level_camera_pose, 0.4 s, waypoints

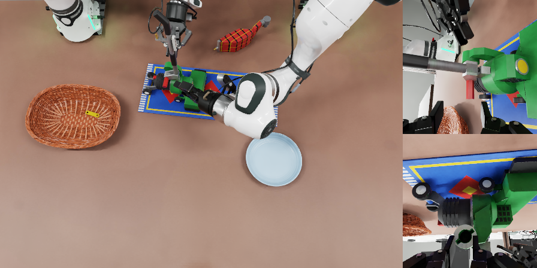R -125 912 642, -15 50 -85, 98 -1 -18, 27. L -85 886 482, -72 38 58, 42 90 -6, 51. Camera 1039, -2 94 33, 100 2 0
R469728410485550415598499482027 L479722370428538558542590494051

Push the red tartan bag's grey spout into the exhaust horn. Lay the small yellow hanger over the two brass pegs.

R464725416483561423594487469026 L490716371431546556536589471052
